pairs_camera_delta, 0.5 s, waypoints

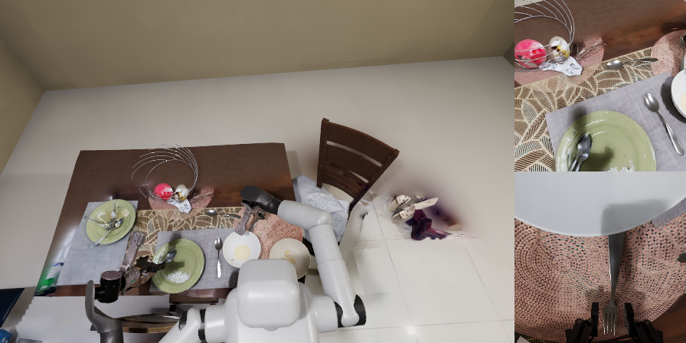R 1 232 1403, 10 45 89, -85 -43 32, 28. L -412 360 1086, 19 0 98, 96 22 -18, 71. Camera 1373, -3 -55 -83

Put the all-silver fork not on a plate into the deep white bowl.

R: position x=+1 y=+24 z=+51 rotation rx=+0.2 ry=+0.6 rz=+0.8 grip=+1
